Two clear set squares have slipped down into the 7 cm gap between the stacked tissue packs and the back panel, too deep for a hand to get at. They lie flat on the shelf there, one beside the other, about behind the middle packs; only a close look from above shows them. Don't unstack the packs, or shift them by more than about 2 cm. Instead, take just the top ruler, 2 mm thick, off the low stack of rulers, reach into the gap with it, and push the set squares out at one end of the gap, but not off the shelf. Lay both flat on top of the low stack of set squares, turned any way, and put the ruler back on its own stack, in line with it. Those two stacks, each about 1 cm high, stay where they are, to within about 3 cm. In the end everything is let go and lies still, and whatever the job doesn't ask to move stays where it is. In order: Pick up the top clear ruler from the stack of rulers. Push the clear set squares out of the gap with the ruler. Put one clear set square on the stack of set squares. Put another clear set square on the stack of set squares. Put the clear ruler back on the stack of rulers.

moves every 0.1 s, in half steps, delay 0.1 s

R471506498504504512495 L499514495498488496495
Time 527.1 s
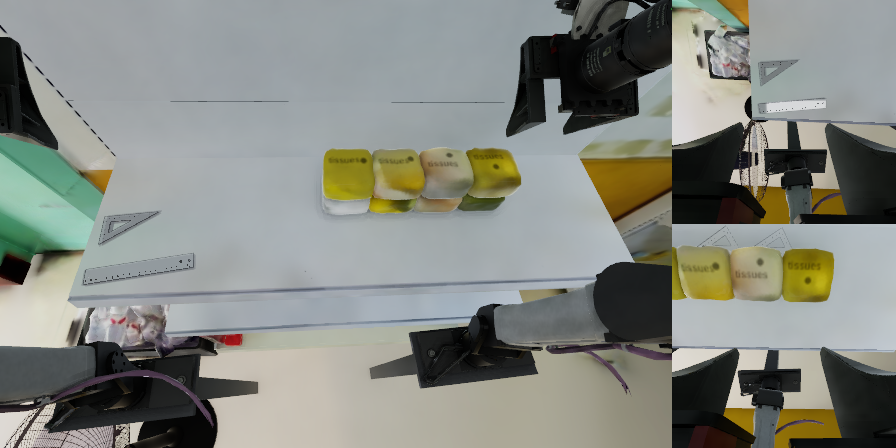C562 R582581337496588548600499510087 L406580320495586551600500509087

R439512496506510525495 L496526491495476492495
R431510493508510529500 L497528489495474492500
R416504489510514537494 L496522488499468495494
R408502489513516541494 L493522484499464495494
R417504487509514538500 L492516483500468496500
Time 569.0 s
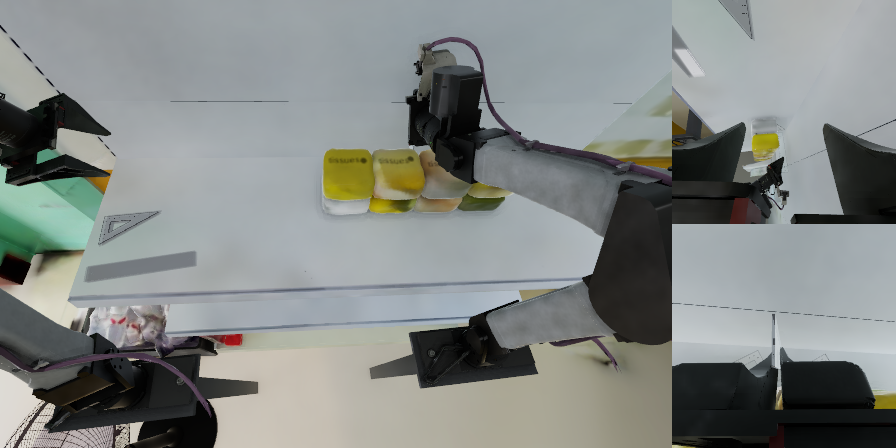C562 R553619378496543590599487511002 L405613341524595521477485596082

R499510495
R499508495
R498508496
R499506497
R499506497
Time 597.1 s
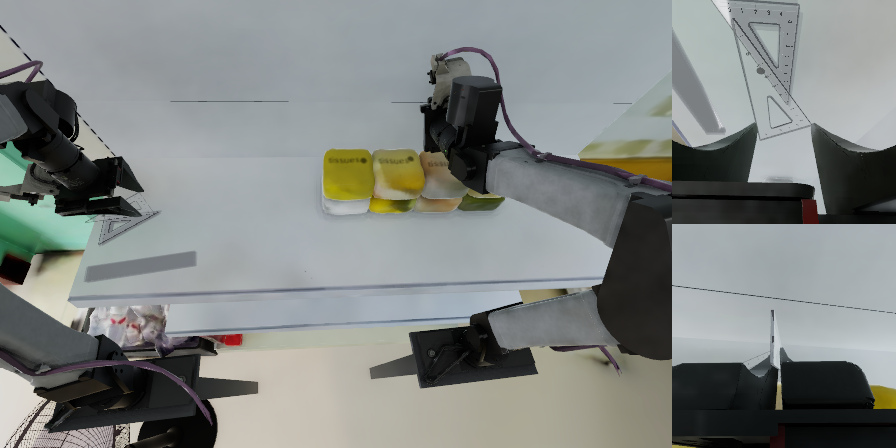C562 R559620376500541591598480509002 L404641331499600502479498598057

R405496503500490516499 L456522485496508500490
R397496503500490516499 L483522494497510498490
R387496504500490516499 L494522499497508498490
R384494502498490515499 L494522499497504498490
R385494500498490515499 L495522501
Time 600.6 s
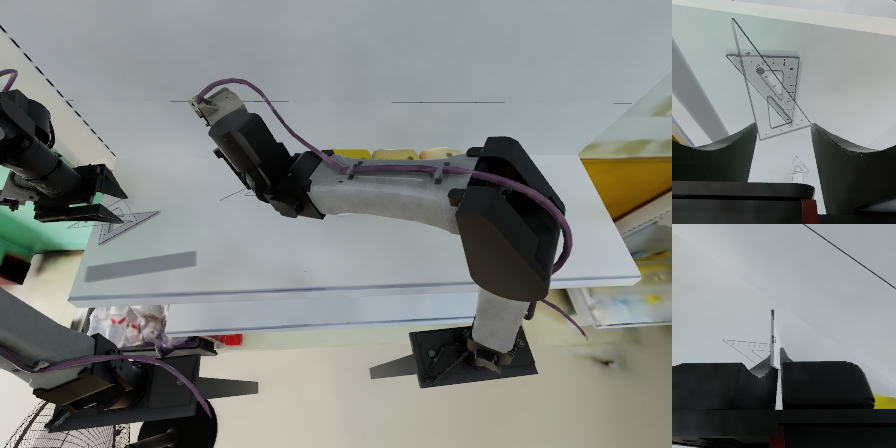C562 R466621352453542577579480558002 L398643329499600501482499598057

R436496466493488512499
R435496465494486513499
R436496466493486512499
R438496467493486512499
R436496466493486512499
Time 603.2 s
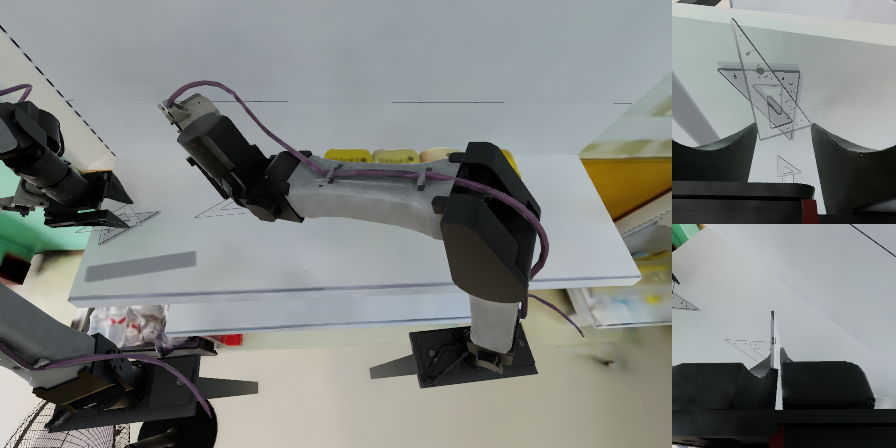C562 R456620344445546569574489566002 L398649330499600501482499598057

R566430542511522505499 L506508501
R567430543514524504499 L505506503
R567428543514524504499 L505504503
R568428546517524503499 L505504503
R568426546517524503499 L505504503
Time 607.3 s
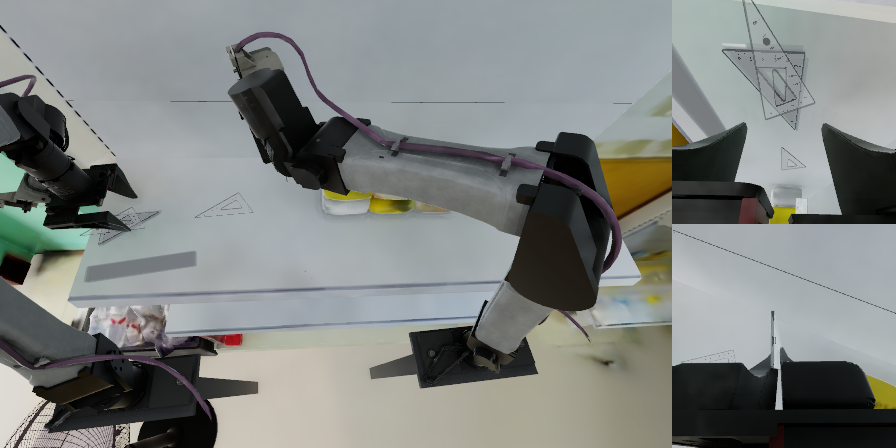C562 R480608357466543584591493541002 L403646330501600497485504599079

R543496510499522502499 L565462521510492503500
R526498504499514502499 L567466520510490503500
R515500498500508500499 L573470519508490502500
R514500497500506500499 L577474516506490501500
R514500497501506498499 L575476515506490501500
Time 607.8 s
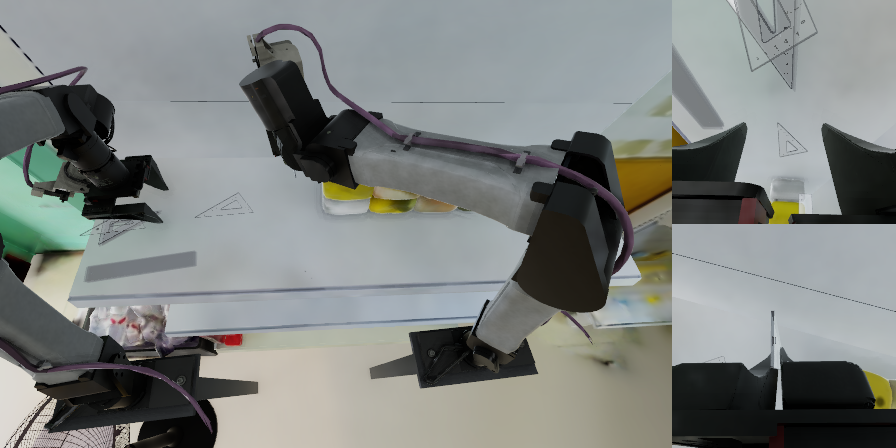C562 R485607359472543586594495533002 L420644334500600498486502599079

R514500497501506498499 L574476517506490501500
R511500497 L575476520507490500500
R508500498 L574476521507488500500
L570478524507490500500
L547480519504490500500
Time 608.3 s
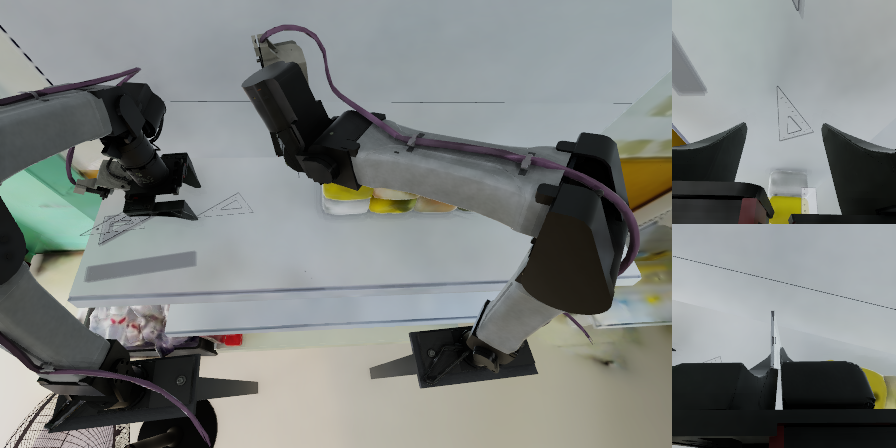C562 R487607359475542587595495530002 L436643336500600499486501599079

L536486517503490499500
L531492514500490500500
L534492514500492500500
L530492512500494500500
L524490510
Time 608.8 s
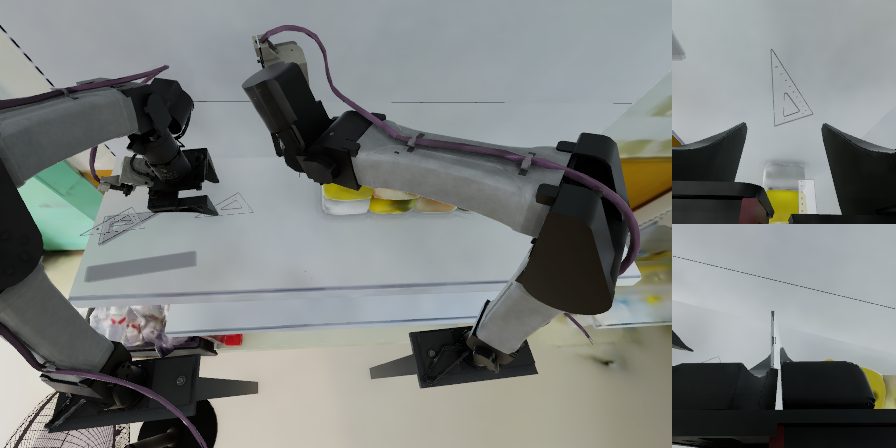C562 R487607359475542587595494530002 L445643338500600500484500599079

L518490509
L516490508
L515492509
L515492509
L514490508
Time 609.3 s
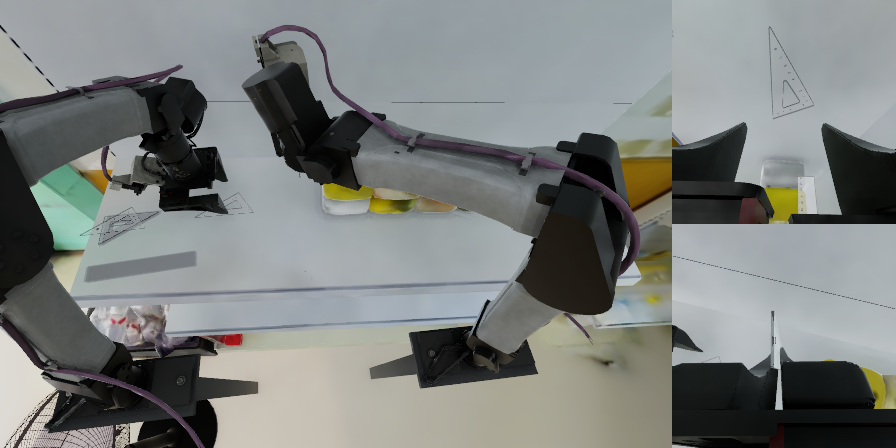C562 R487607359475542587595494530002 L450643339500600500483499599079

L509490505
L502490504
L500490504
L500490504
L500490504
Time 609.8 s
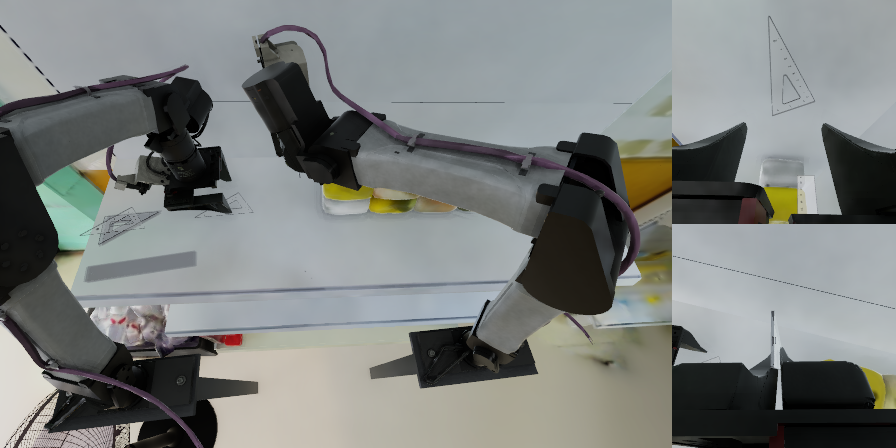C562 R487607359475542587595494530002 L451643340500600500482500598079

L500492504
L500494504
L499496502
hold
hold
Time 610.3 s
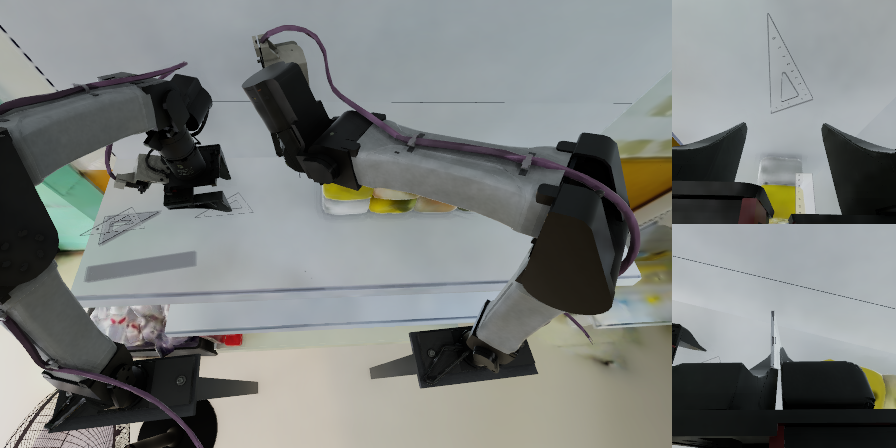C562 R487607359475542587595494530002 L451641340500600500481499598079

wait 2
L502516504500502500500
L506532509500504500500
L511546509499506502500
L512548507499508502500
L509538501497508501500
L500526496497506501500
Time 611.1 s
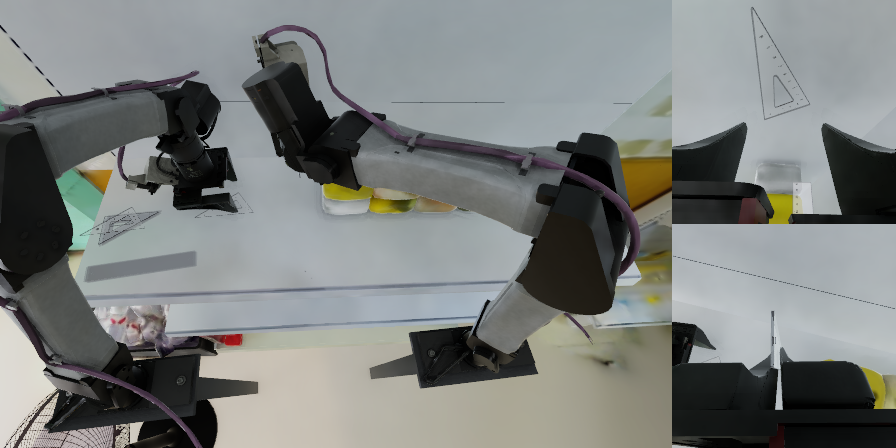C562 R487607359475542587595494530002 L453647342500600500483500599079

L497516493
L498520492
L498528492
L496532488
L496536484496504502500
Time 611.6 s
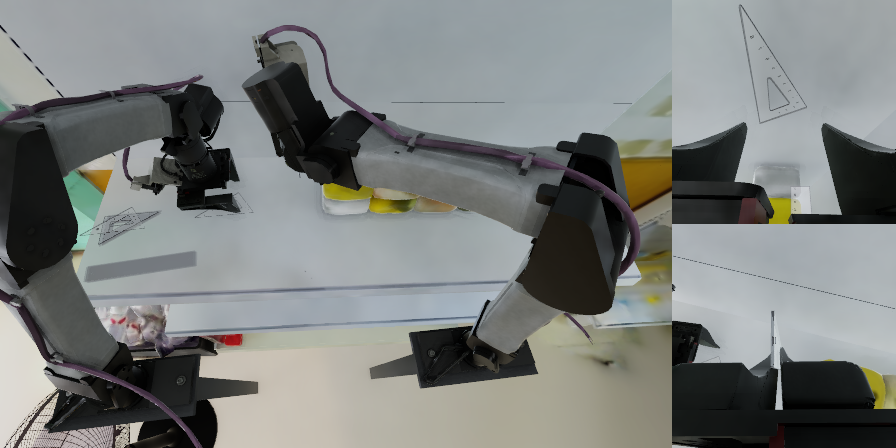C562 R487607359475542587595494530002 L453649343500600502483498599079

L495536485496504502500
L495530485496504502500
L495530485495504501500
L497530486496504502500
L496528488496504502500
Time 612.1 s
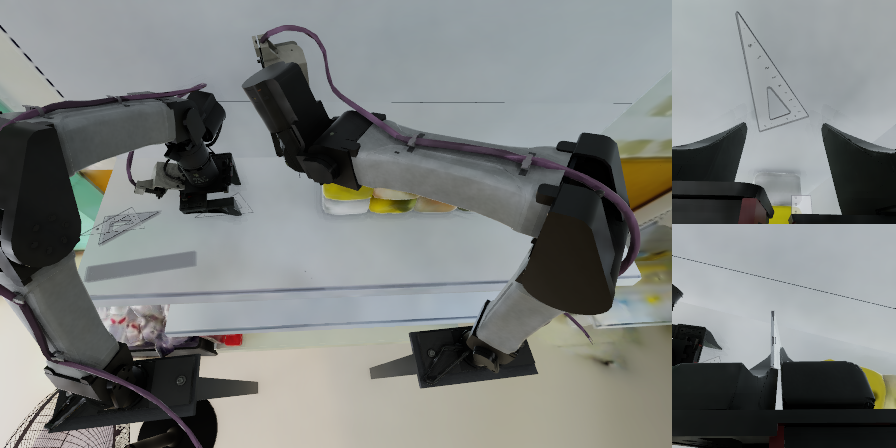C562 R487607359475542587595494530002 L453652344500600502483498599079

L495524485496504502500
L495520485496504502500
L495518485
L495518485
L495518485
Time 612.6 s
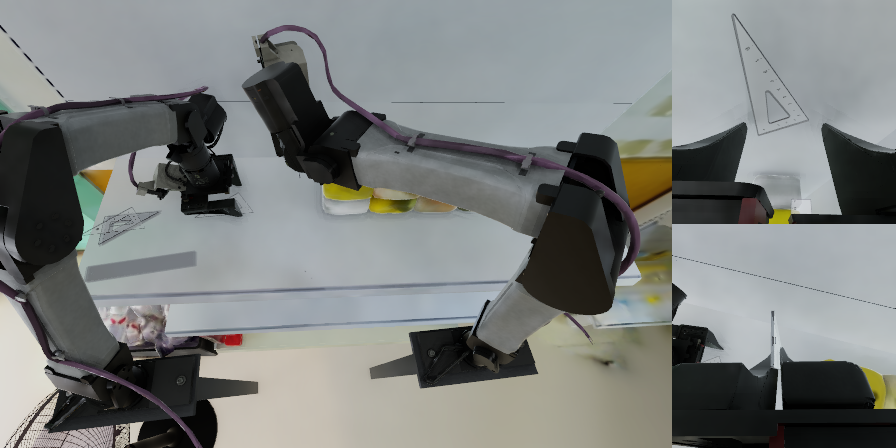C562 R487607359475542587595494530002 L453653343500600501483499599079

L496514488
L497508493
L498506496
L498506496
L499504495
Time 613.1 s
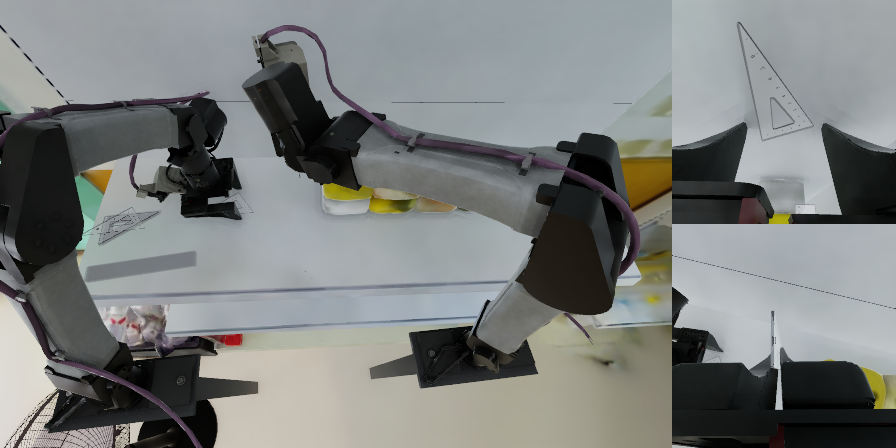C562 R487607359475542587595494530002 L453654342500600501485499599079

L498504496
L498504496
L498504496
L498504496
L498504496
L498504496
L498504496
L499504497497500501494
L498504499497500501494
L499504502499500502462
L499504502499500502465
L497504501499500502480
L498504499497500501484
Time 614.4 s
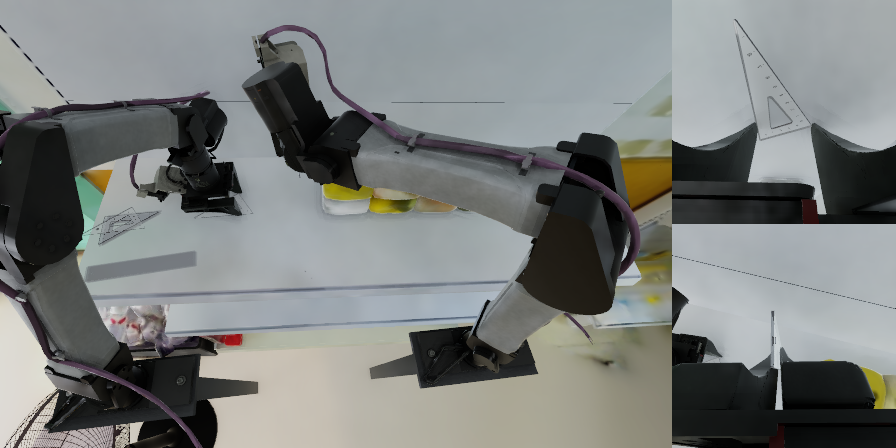C562 R487607359475542587595494530002 L453654342500600501485499599057

L498504499497500501484
L499504502500500500484
L500494504
L500484504
L501468503
L499450502
L501452510
L506454520509498496490
L509456527512498496490
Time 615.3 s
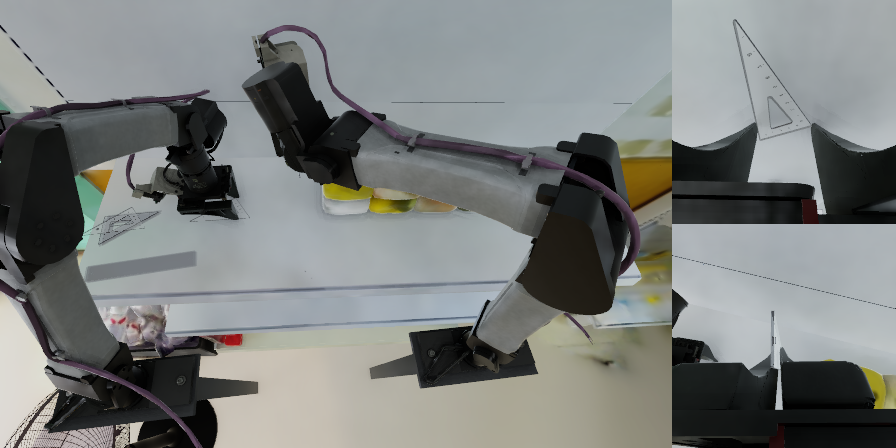C562 R487607359475542587595494530002 L452654339497600495486504599057

L509456527513498494490
L509458527513498494490
L510460525511498493490
L509464520510498495490
L506470513508498495490
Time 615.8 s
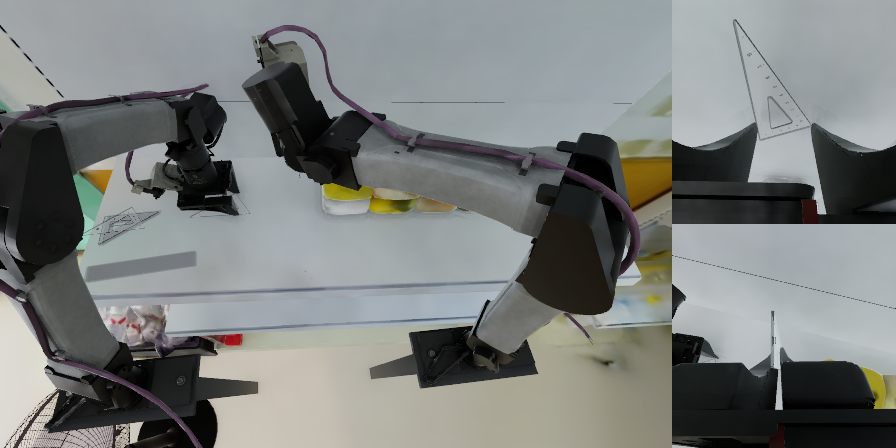C562 R487607359475542587595494530002 L452651342498600498486502599057

L505476508505498496490
L506480506505498496490
L504486505
L503494502
hold
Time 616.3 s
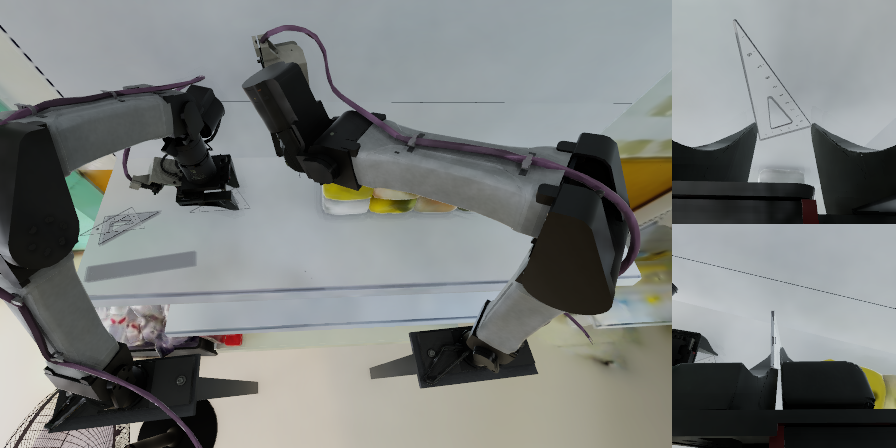C562 R487607359475542587595494530002 L453649342499600500486500599057

hold
hold
hold
L474484493
L449470488
L430456483
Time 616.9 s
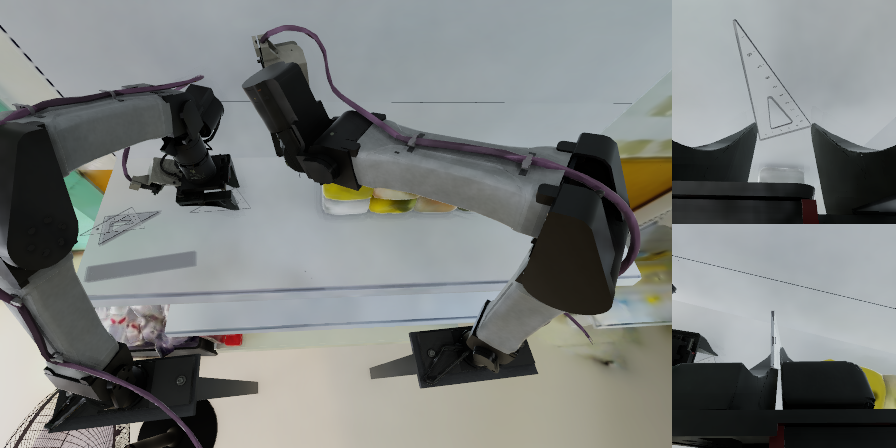C562 R487607359475542587595494530002 L452647342500600500485500599057

L416466480
L413482473499504502490
L424500468496506502490
R491502492499502513499 L423514460492508502490
R484504483496504526499 L420522458492508502490
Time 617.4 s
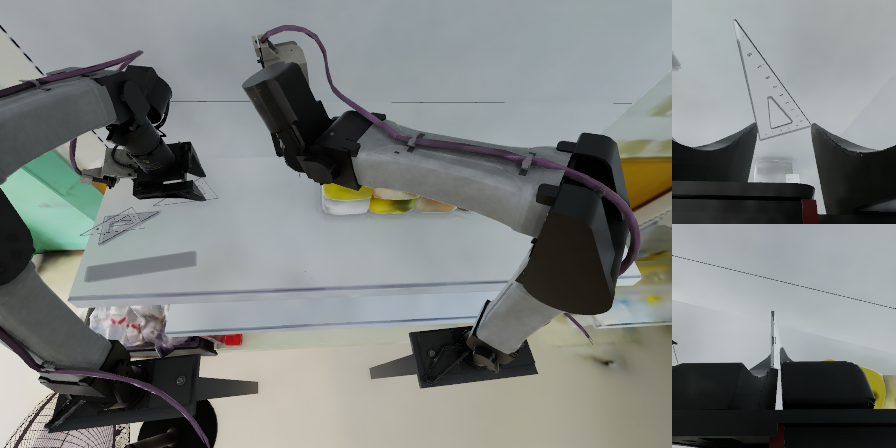C562 R487607359475542587595495530002 L437639341500600504481496598057

R483504482495506532499 L425522461492508502490
R474500477495506539499 L425522461492508502490
R468500471495506544499 L424520463493508503490
R468500471495506539499 L429520464495508501490
R469502470492506540499 L425520466495508501490
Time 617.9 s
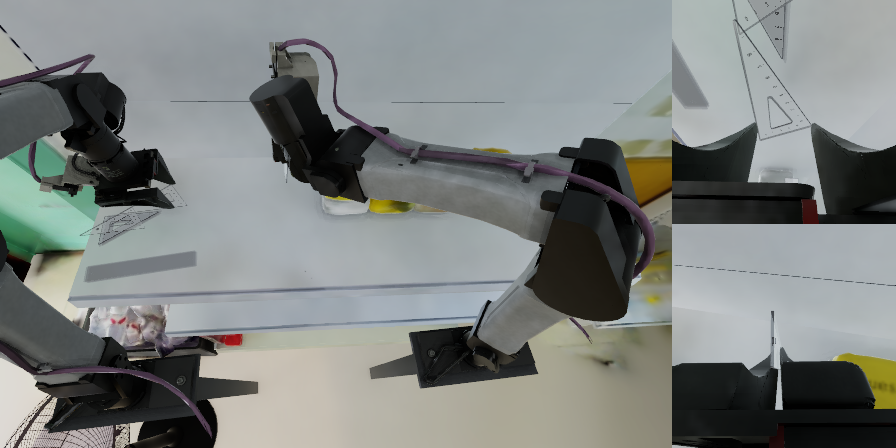C562 R485609356471539587596512526002 L421640337500600502479498598057

R468502471493506542499 L422520467496508502490
R472500473494506541499 L430520469496508502490
R471500471494506541499 L427520465495510501490
R469502470493506542499 L424520463495510501490
R473502472492506540499 L429520466495508501490
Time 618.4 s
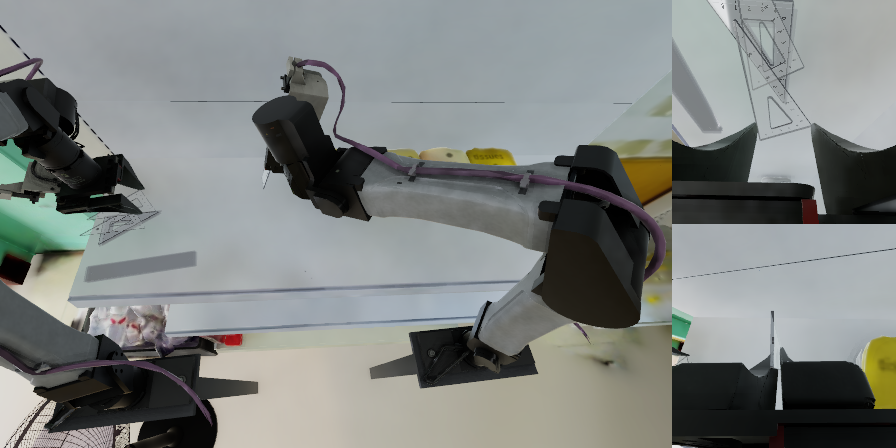C562 R481610352466534588591535522002 L406640333499600502479498598057

R473502472492508544499 L456520476495510501490
R470502468491510549499 L483520485496510500490
R470504465491510553499 L495520490496510500490
R471506466490512555499 L494520491496506500490
R475510468488512554499 L494520491496504500490
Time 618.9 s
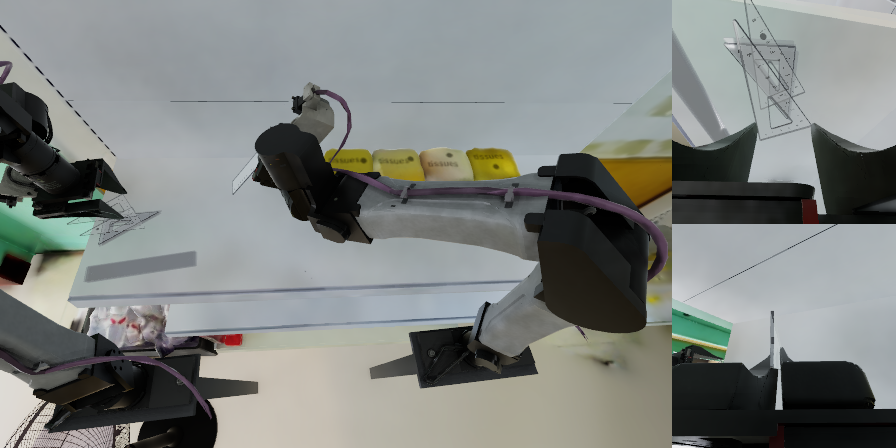C562 R474611345459525588575563518002 L399640330499600502481498598057

R475516468489514552499 L494520491496504500490
R474526470488514551499 L497520489494504499490
R474540473487514548499 L500520488494502499490
R476558474485512544499 L501518491494500499490
R478562475486512543499 L500516493494500499490
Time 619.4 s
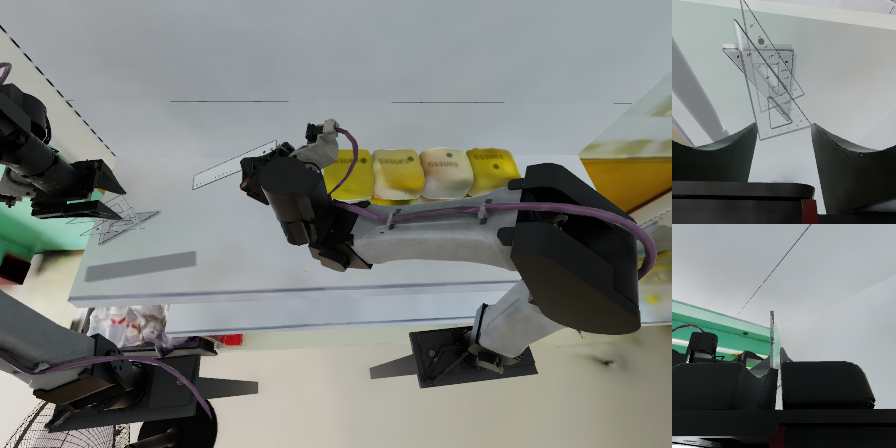C562 R469609340456512589550585513002 L398641330499600503483497598057

R480562476486512543499 L500510496
R481562477487512541499 L499504497
R485564479486512538499
R488562481486512531499
R490556485489510526499
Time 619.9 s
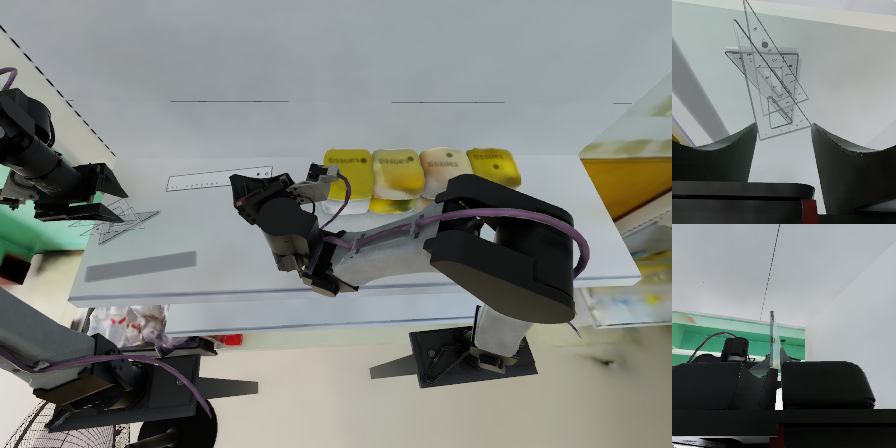C562 R464615335458504591522597506002 L399643330500600501483499598057

R495544490491508518499
R495544492493506512499
R495542490493506512499
R491544488493506515499
R489544487493504515499
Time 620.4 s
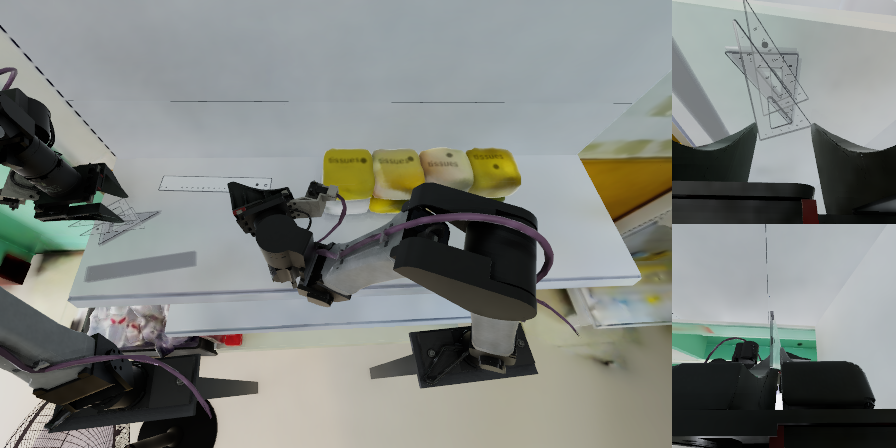C562 R463619333461501592508600503002 L399643330500600501483499598057

R489542487493504515499
R492534490495504511499
R492528493496504507499
R493524496
R493520496
